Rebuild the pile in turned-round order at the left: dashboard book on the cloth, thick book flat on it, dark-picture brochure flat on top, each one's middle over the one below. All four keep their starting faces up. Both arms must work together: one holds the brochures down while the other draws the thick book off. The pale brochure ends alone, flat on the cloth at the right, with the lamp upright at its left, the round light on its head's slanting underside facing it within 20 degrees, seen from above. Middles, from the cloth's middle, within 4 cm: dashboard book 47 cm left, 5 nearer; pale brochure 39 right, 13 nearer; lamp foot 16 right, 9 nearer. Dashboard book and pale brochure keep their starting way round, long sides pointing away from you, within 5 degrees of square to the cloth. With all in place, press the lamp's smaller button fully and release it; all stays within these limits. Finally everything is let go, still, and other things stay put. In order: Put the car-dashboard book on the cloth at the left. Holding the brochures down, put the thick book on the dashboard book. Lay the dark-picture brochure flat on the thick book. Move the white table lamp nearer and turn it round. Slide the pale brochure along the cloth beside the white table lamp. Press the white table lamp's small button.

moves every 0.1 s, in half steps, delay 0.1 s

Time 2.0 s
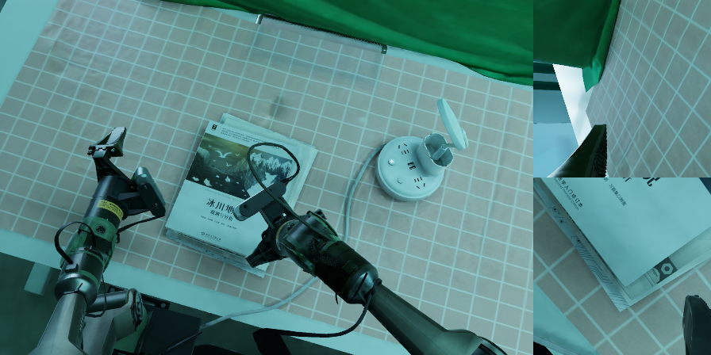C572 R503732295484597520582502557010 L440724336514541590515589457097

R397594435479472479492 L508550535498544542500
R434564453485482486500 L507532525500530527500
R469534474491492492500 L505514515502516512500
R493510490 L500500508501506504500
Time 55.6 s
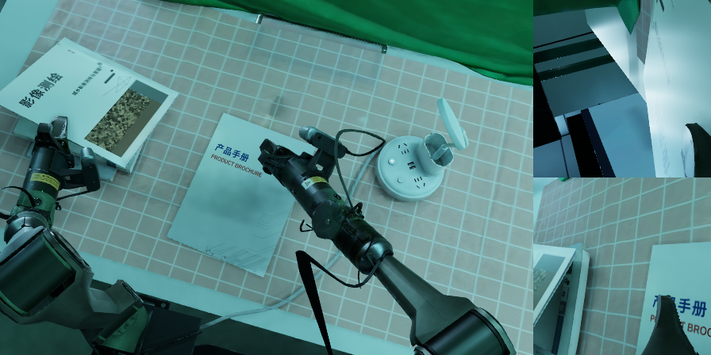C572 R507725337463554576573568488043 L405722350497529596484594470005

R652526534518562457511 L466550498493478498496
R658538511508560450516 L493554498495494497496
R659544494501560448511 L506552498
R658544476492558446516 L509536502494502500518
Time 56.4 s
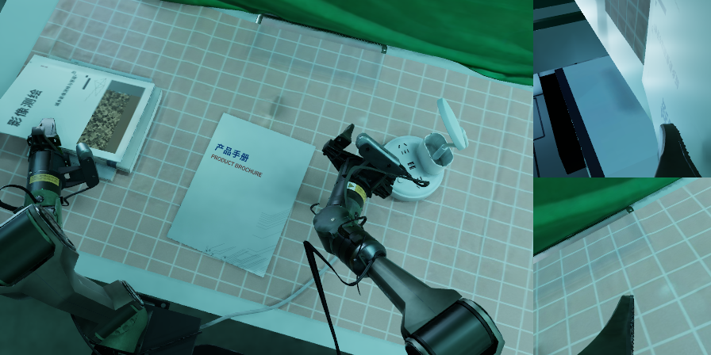C572 R551729339538545581578531446082 L398732351483535592489592463035

R643528426473556444515 L507520508479502506520
R602522444480540460508 L507520510479502506529
R561518465487524477500 L509522510479502506520
R530516481490510488500 L510520512479502506528
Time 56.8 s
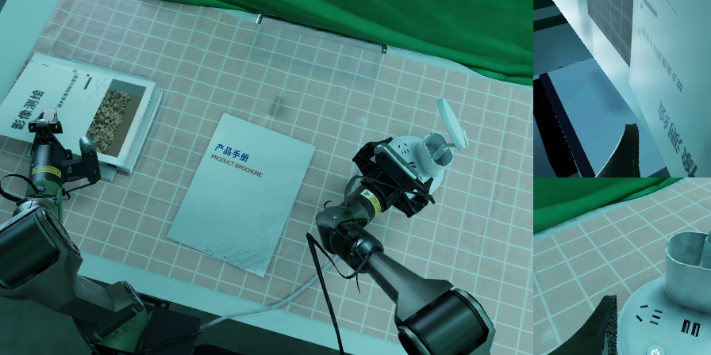C572 R568730330566539564567508426098 L399734353482542589487589456072

R519516488491506492500 L507522510477502507519
R517516488491504492500 L503520497475502507510
R517516488494506493500 L499518482473500508500
R516514489494504495500 L496516472471500509500
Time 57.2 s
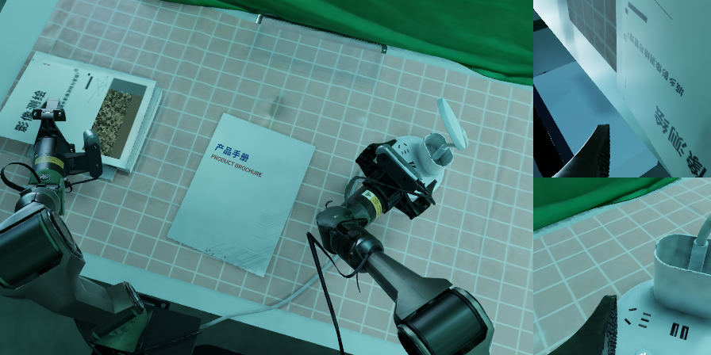C572 R570731330568538562566505425098 L399735355480549585484584448095

R510510493497504497500 L497518468469502507500
R505504496 L493516456475504506500
L490514445483502505500
L485514436489502503500
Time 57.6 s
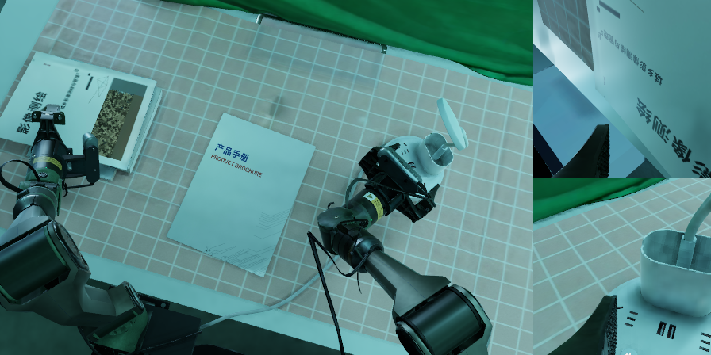C572 R571732328570538560564503423098 L398736351479557579481577439095

L485516429490500501500
L493516450492502500500
L503516468492502500500
L505516482492502500500
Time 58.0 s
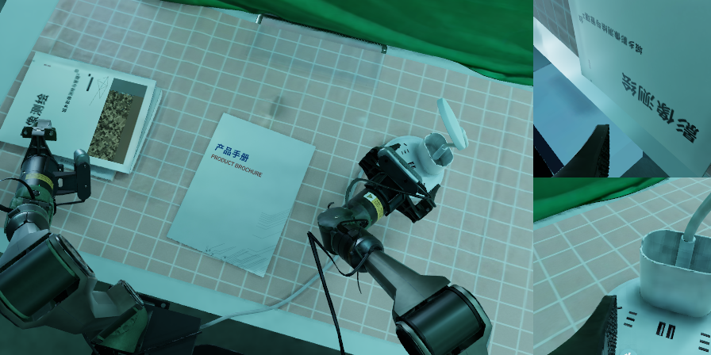C572 R572732328570538560564503423098 L395736343479558579480576439095

L504516484494500500500
L504518484492500500500
L504518486492500500500
L501514489494500500500
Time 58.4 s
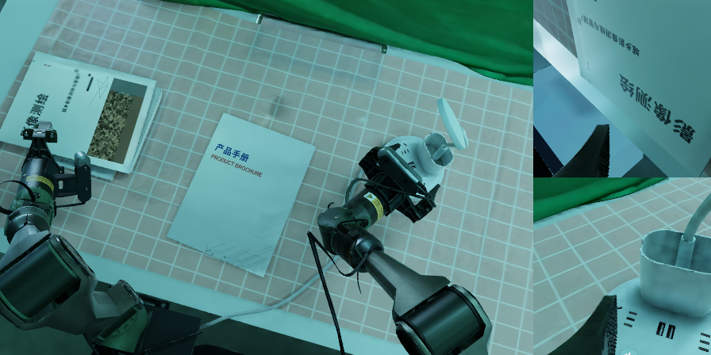C572 R572732328570538560564503423098 L396736342479558579480576438095

L500512492494500500500
L500508494
L498506494
L499504496
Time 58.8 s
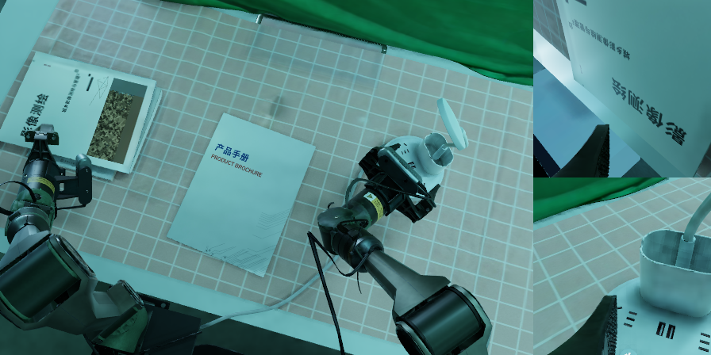C572 R572732328570538560564503423098 L396737341479560577480575437095

hold
hold
hold
R517516516496502501500
R536532531492506500500
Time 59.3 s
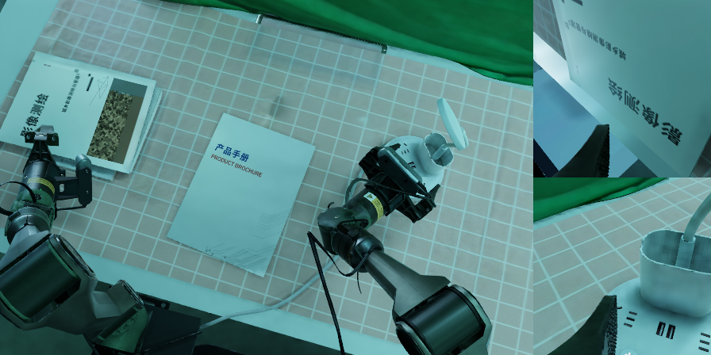C572 R572732328570538560564503423098 L396737341479560577481575436095

R550540541492506502500
R551538545
R550534548
R547530551
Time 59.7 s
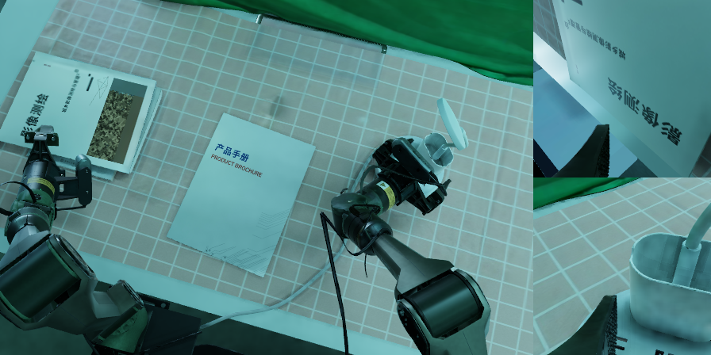C572 R580738333573541555560500420098 L396737341479560577481575436095

R529518539502494501487
R511508524502494501487
R498500513502494501477
R495498510502496501483
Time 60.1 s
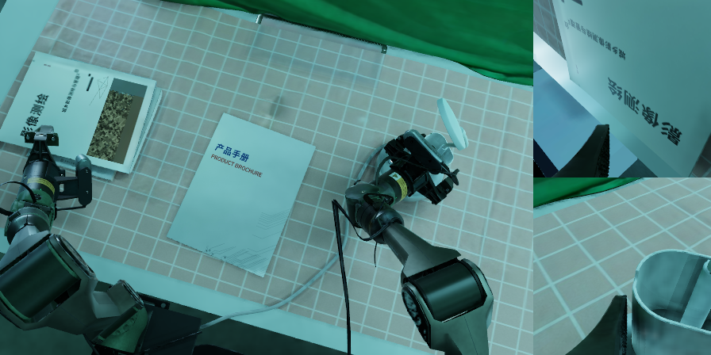C572 R586742338573541555561499421083 L396737341479560577481575436095

R494500508502496501473
R495500506502498501480
R497498505501498502483
R497494505501498502483
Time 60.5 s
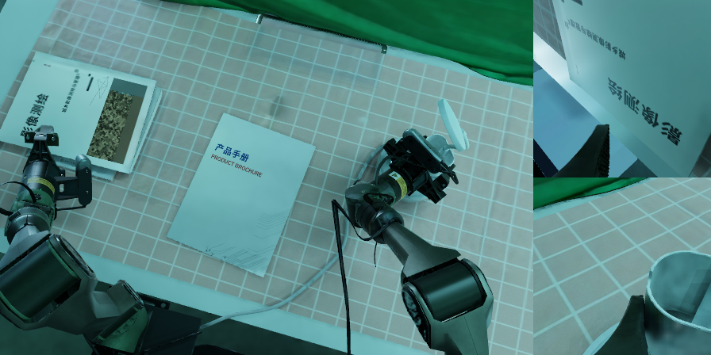C572 R585741338572541556562499421070 L396737341479560577481575436095

R497490505501498502483
R497486503
R497482503
R497476503
R492478509502482501490
R488478514502466501490
R484478517502454501490
R483478520504448499490
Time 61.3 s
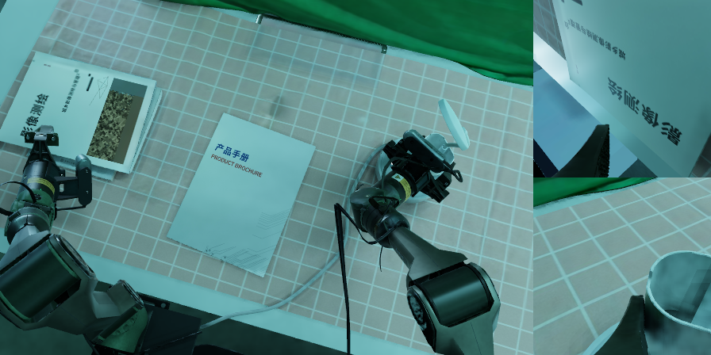C572 R585741339566542562569498428070 L396737341479560577481575436095

R479478521504446499490
R477478521504446501490
R477478520504446501490
R476476518506446498490
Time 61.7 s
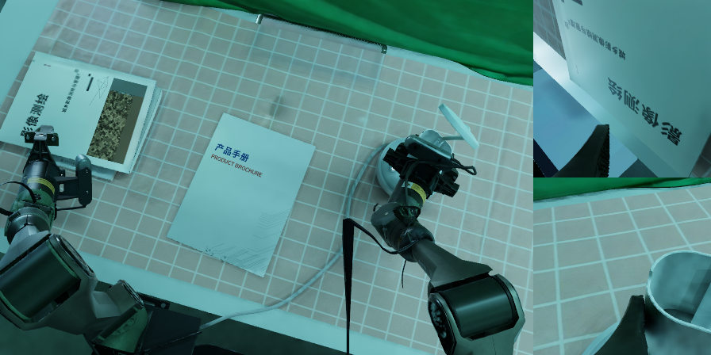C572 R583741342545543578587499450070 L396737341479560577481575436095

R476478518506446498490
R476476518506446500490
R476476518506446500490
R477476515506448500490
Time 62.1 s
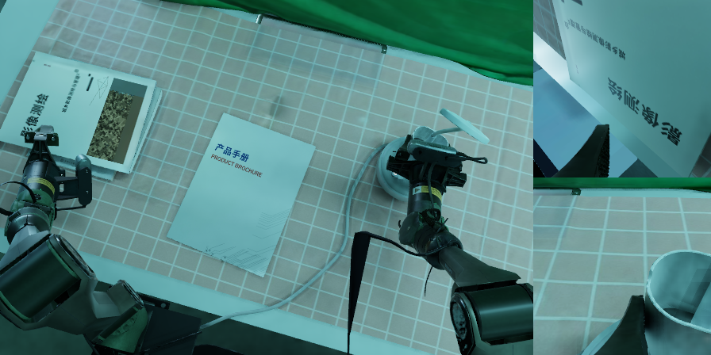C572 R581742345520543588598499478070 L396737341479560577481575436095

R482482510504464501490
R487488506504482501490
R493494504506494500490
R495498504507500502490
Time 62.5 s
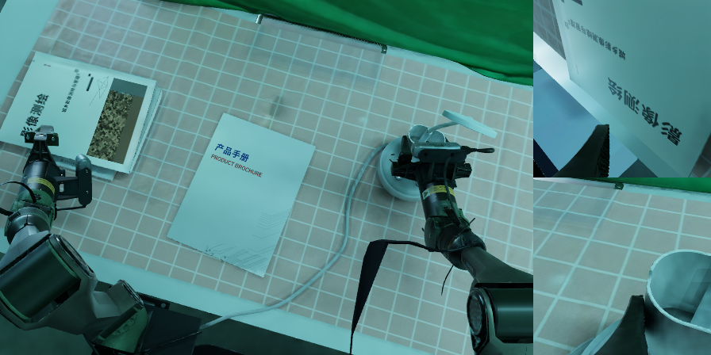C572 R579742346503543590600499497070 L396737341479560577481575436095

R497498503507500502509
R496496501
R496498499502500501514
R496498499502500501514
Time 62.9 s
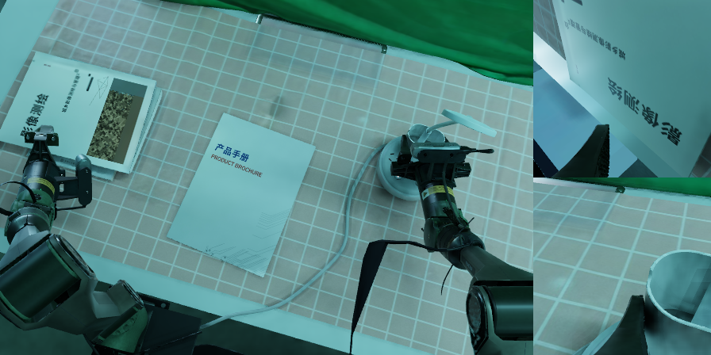C572 R579742346503541591600499497072 L396737341479560577481575436095

R498498499502500501525
R498498499502500501518
R497488478502500499510
R497480457
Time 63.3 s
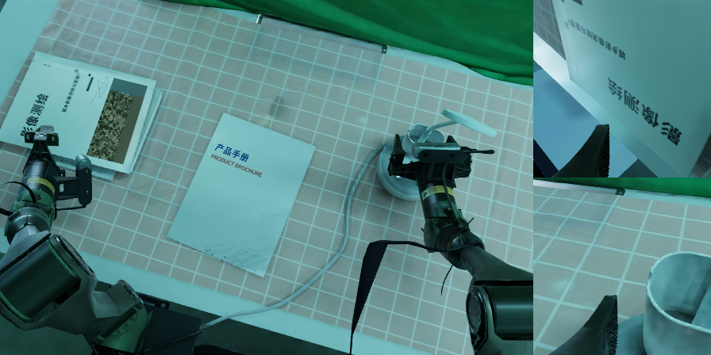C572 R579742346503541591600500497098 L396737341479560577481575436095

R493470450500506500500
R491458455502512501500
R488460466502526501500
R488468474498538501500
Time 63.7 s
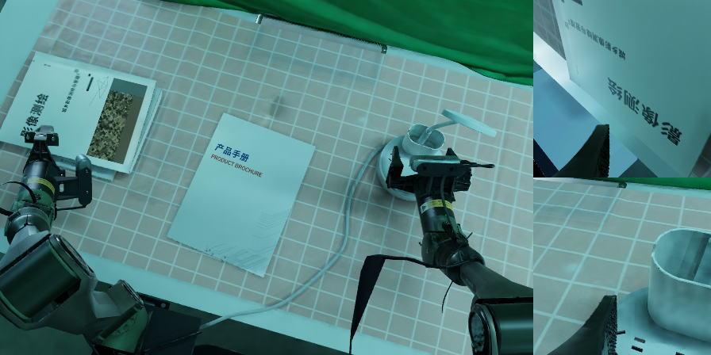C572 R577739339505542591600501494098 L396737341479560577481575436095

R485474479494548502500
R484478482493552504500
R481476485495554504500
R481472485497556503500
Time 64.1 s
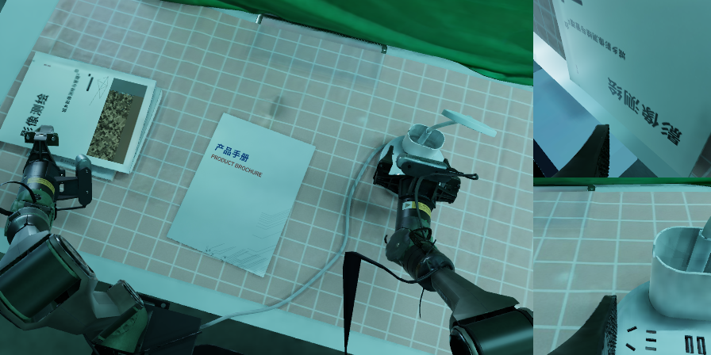C572 R573736335527544586595501470098 L396737341479560577481575436095

R483476484494556502500
R484484482492556502500
R489494484492538502500
R497500489494520502500
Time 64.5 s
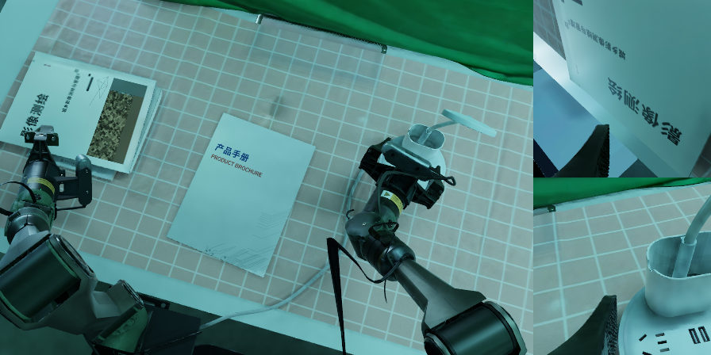C572 R569732334550545574582501443098 L396737341479560577481575436095

R498502494496506501500
hold
hold
hold
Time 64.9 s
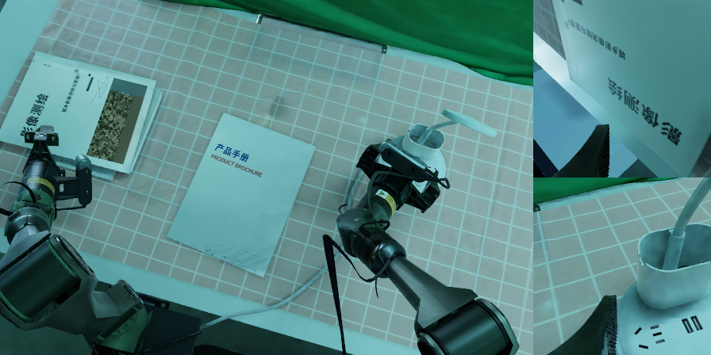C572 R569732332554547570579500439098 L396737341479560577481575436095

hold
hold
hold
hold
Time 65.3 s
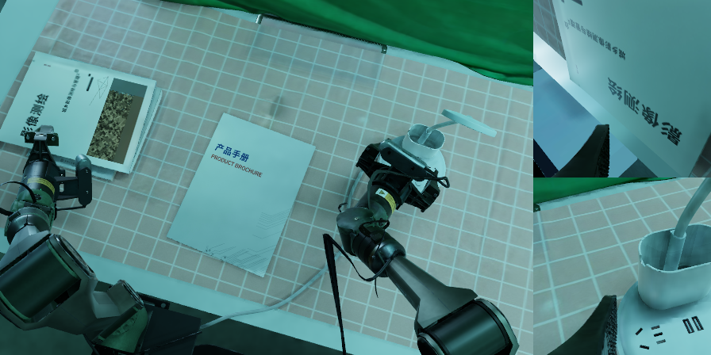C572 R569732333554547570579500439098 L396737341479560577481575436095

R509508510 L497474490
R518516520500496500500 L496450480
R525524526 L540450480508496477483
R526524530500492500500 L583464485517492453483
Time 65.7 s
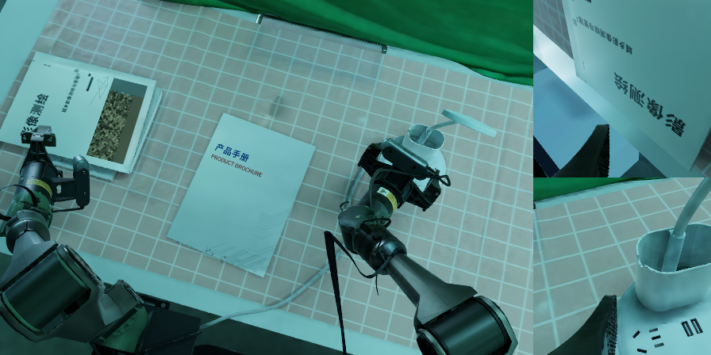C572 R571733334554547570579499439098 L397733339480560578481575437092

R529528539502494501500 L614484491517490432474
R532530551 L632498494514492423482
R536532558 L632508496505496421476
R536532558 L628516495499498421484
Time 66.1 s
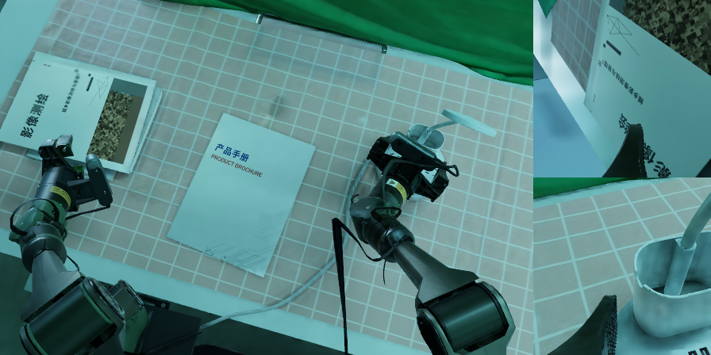C572 R576738340553547570580499440098 L413730337496558582511581443059

R523520541501496502487 L621524493489500422479
R509510522501496502487 L617528492483500422486
R499500511501496502477 L612538491471502423480
R497498505502498501484 L608546491463502426486
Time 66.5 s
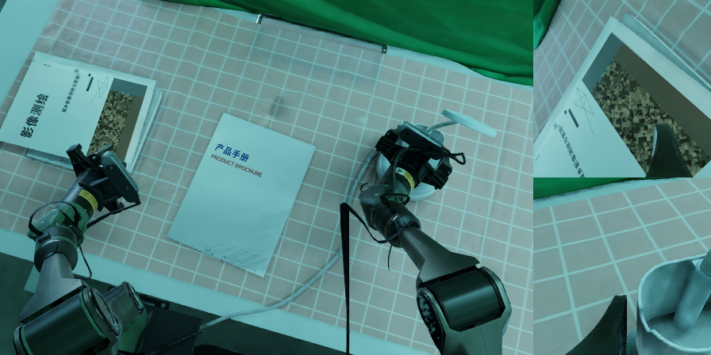C572 R580742345553547570580499440084 L432734336520558579544566440032

R497498505502498501473 L603550490456502430482
R499498504502498499480 L600550491451502435488
R501496502500498500483 L596552494449504440483
R501494502500500500483 L593554495445504443488
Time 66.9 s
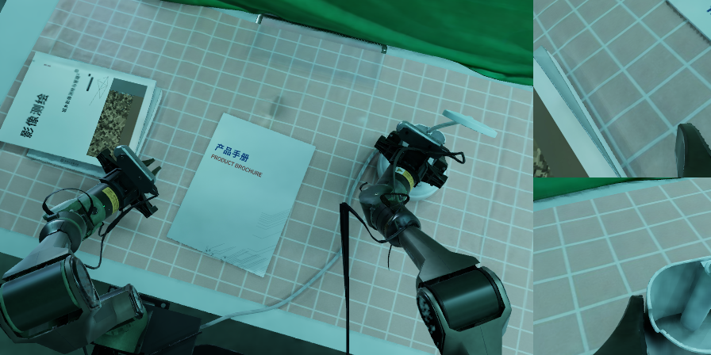C572 R580742346552547571581499441070 L448742334544564563562529427007

R501478502500500500483 L564550497462502463500
R500462500 L535546500480502481500
R500448500 L518538503496502493500
R500434500 L512532505
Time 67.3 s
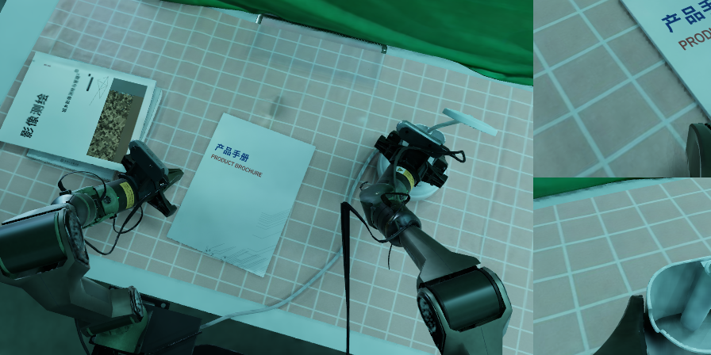C572 R580742346552549570581499441070 L457751333557566549565500424000

R503436503 L511528503
R504442507508502500490 L511526497
R504450507510502499490 L511526497
R504456507510502499490 L511524495
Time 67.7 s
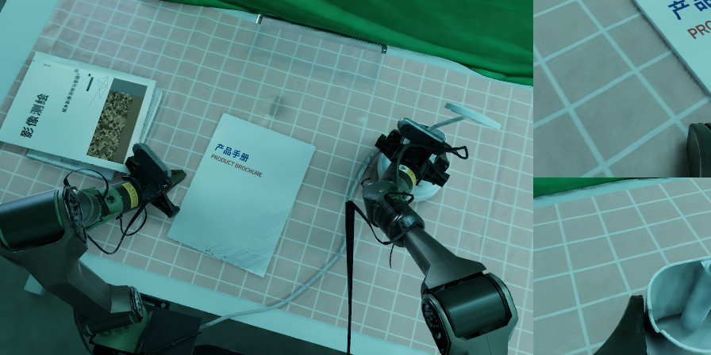C572 R579739345551551569581498442070 L458755334558565550565501424000

R504456507510502499490 L509520495
R504456507510502499490 L506518492
R504462505508502498490 L503518489492500502500
R505472503 L502518487492500502500
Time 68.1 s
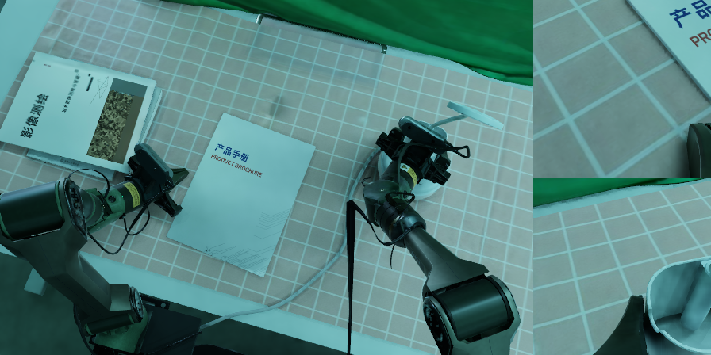C572 R579736346551549571581500442070 L459756335559562552565502424000

R504486501 L502518487492500502500
R504496499 L500518487493502504500
L499516490493502504500
L499516490493502504500
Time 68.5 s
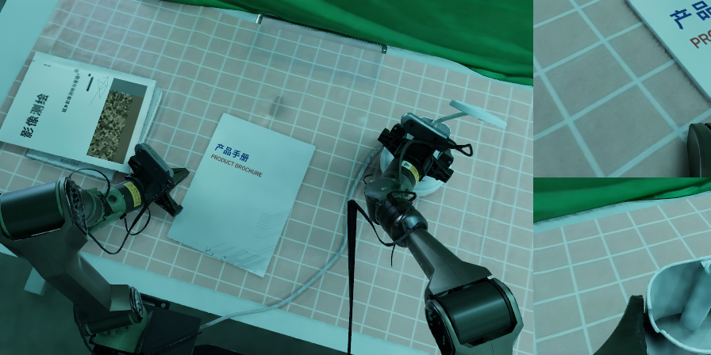C572 R580734346552547571581500441070 L459756335559562552565502424000

L500514492495502504500
L500514492495502504500
L501514489495502504500
L499514490494502502500
L500514492495502504500
L499514490495502504500
L499514490495500504500
L499514490495502504500
L499514490495502504500
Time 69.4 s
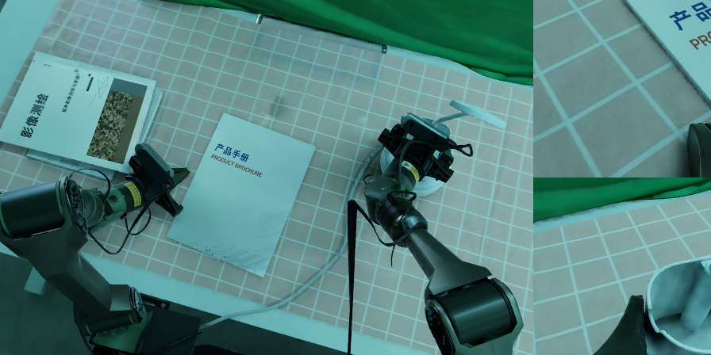C572 R580734346552547571581500441070 L460756335559562552565502424000

R495500504507484494490 L510506484495502504500
R488498508512468486490 L521498479495502504500
R483500512518456484490 L540498473496508499500
R477498515517450488490 L550500470501512496500
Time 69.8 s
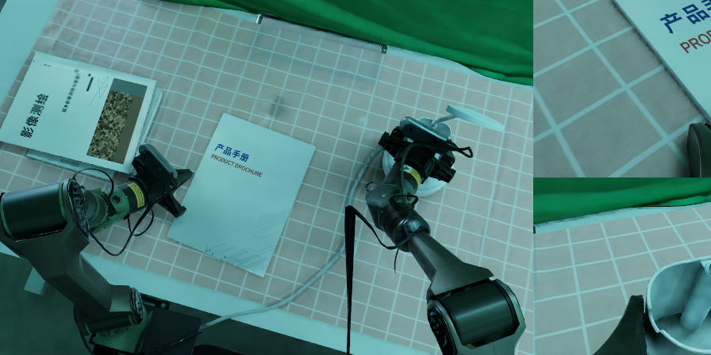C572 R580734346548542577585497448070 L462756334560562550564502423000

R474498516515448495490 L562500471505520490500
R473496514513448500490 L572500468509528487500
R474496512510450505490 L578500466508532485500
R476496509509452508490 L579500466507532488500
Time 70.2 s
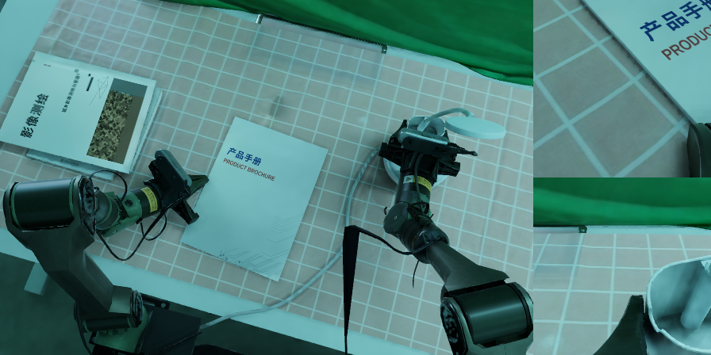C572 R577734349526534590596497473070 L471756330567558546556501417000

R475498507505454511490 L580500468507532488500
R475498507502454512490 L579500470505532488500
R475498506499454511490 L577500473505532490500
R476498505497454509490 L578500474504530493500
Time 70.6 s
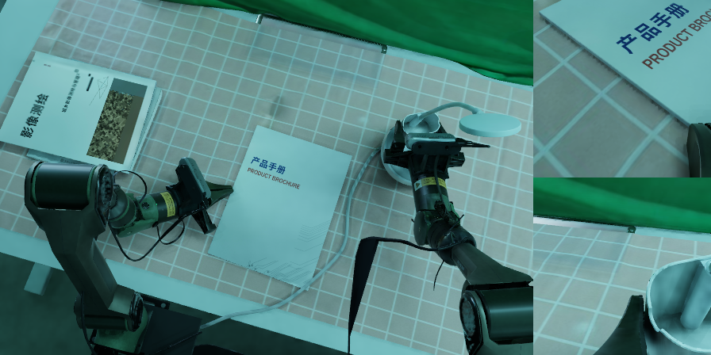C572 R574734351500533594600503499070 L484756325578551535541500409000

R477494507493456506490 L578502474504530493500
R478494511493456504490 L577502477504530493500
R478498511489458499490 L568502482502528493500
R480504508486458494490 L561502482501524496500
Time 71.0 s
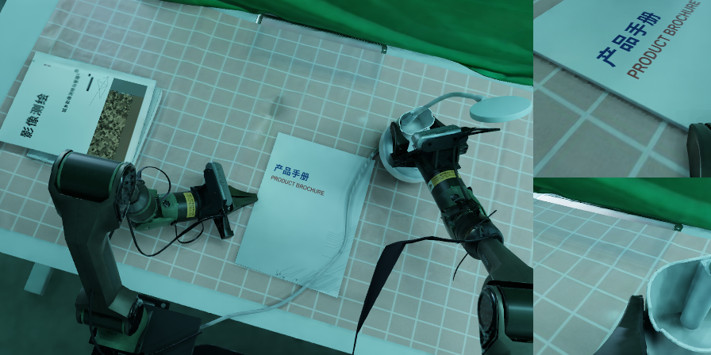C572 R571732352476535590597505524070 L497756321585547522525500403000

R481510506481460487490 L548502486501520496500
R483514507480462481490 L540502486499516498500
R491514505486476488490 L528502489499512498500
R499514502490490495490 L522502491500510500500
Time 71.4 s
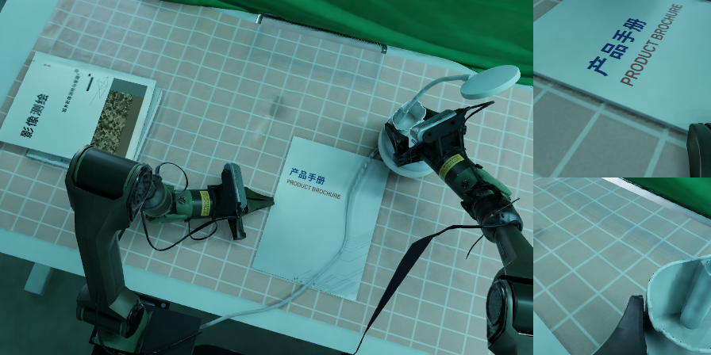C572 R567732353458544579588499547070 L504756319588545514516501401000

R502512501494502502490 L515506495500508500500
R505510503495506504490 L510508497
R506506505497506503490 L505512496
R506506505497506505490 L503516497
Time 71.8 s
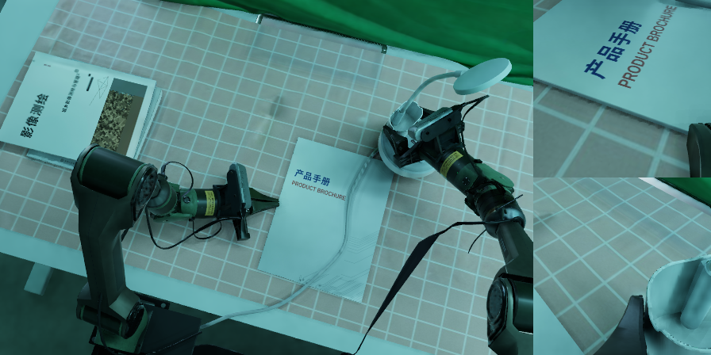C572 R567733353456547577586498550070 L506756318589543512513501401000

R506506505497504503490 L501514498
R506506505 L499514498
R505502503 L499512498
R502500501 L499514498
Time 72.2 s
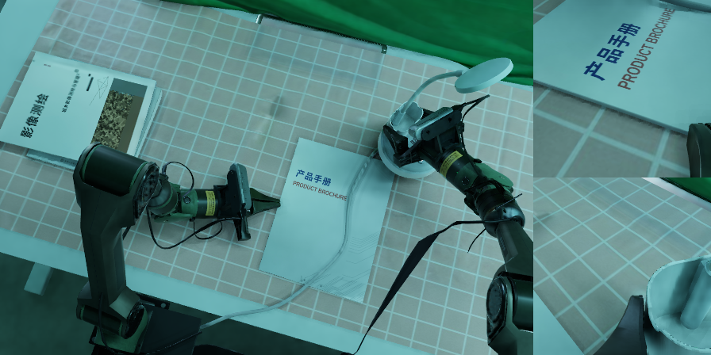C572 R567734353457547577587501549070 L507755318590542511512501401000

L499514498
L499512498
L499512498497502505500
L499514496497502505500
L498512499
L498512499
L498512499
L498512499
L498512499
L505504496499502504514
L511498495499504504507
L517498493499506504518
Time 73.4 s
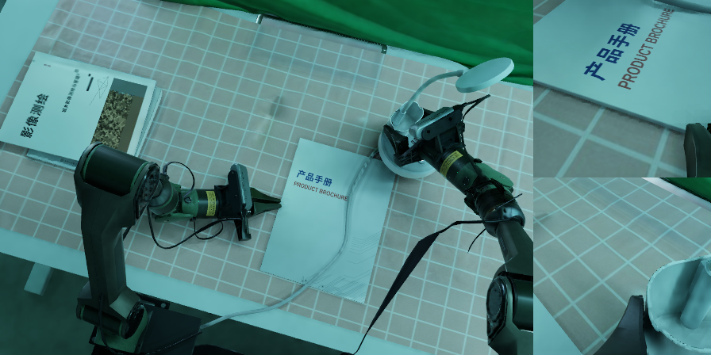C572 R567734353457548577587501549070 L508755317590542510511501401006

L519500494499510504514
L523500493501512502531
L526500496500514500523
L531500493500516500533
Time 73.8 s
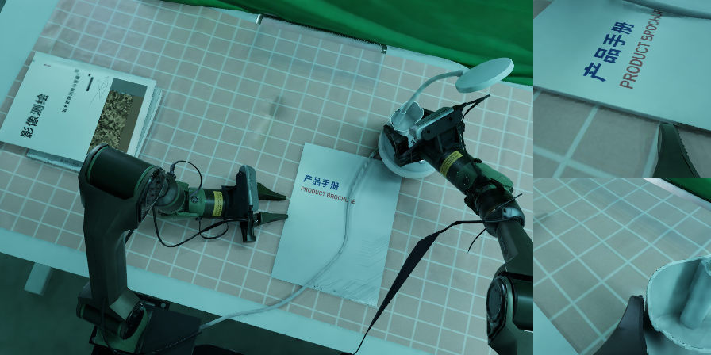C572 R567734353457548577587501549070 L511756316590543505506500400036

L533500492500516500523
L534500488500516500533
L536500487500516500523
L540500486500518500521
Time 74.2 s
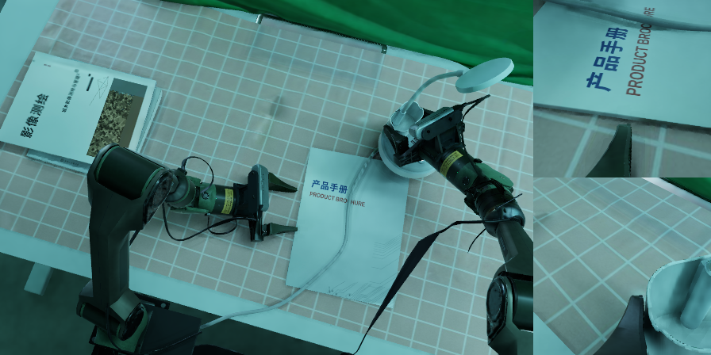C572 R567734353457548577587501549070 L516755314591542498498500400079

L543500483500518500511
L547500482500518500506
L549500483500518500500
L551500483500520500500
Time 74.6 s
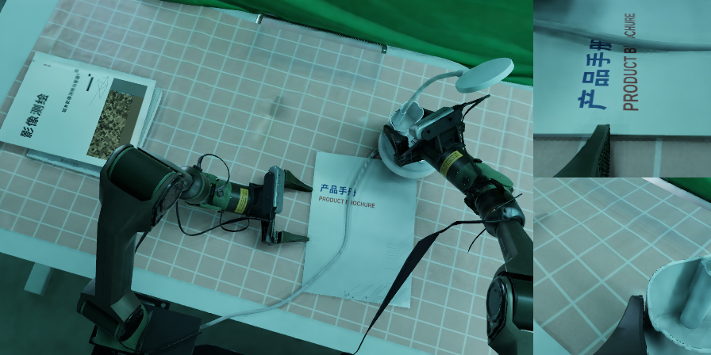C572 R567734353457548577587501549070 L523755312590542489488500401095

L551500483500520500500
L551500481500520500500
L551500481500518500500
L551500481500516500500
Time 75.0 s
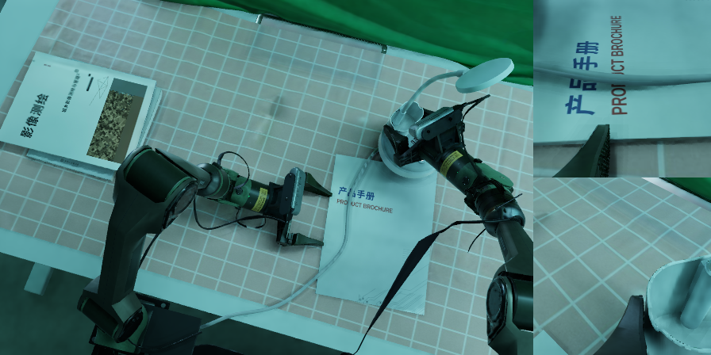C572 R567734353457548577587501549070 L533755309589541479477500403095

L551500481500514500500
L550500479501508502500
L550500479
L550502479
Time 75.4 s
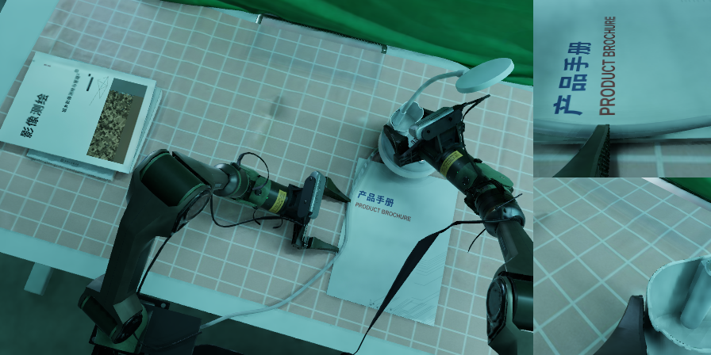C572 R567734353457548577587501549070 L540755306587541474472500404095

L551500483
L552500486
L552500486
L552500486
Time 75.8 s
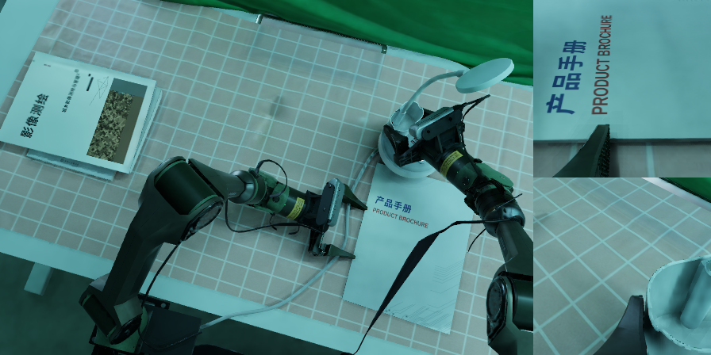C572 R567734353457548577587501549070 L548755302587542473470500405095

L552500486
L552500486
L552500486
L552500486499500498500
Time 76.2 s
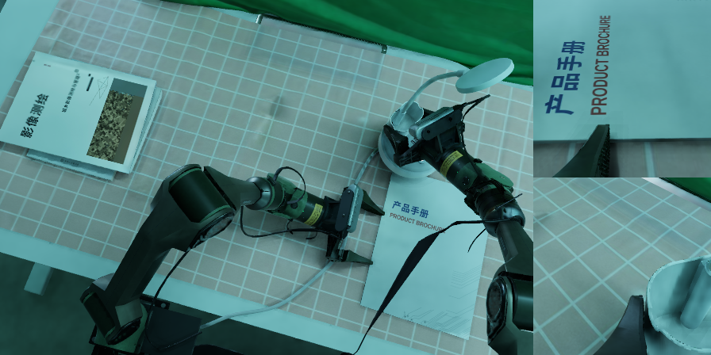C572 R567734353457548577587501549070 L556755299587542473470500405095

L552500486
L552500486
L552500484
L552500484
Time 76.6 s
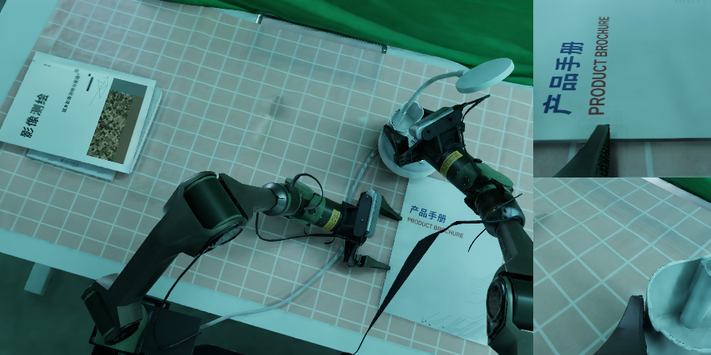C572 R567734353457548577587501549070 L565755297587541472470500405095

L552500484
L552500484
L552500484
L552500484
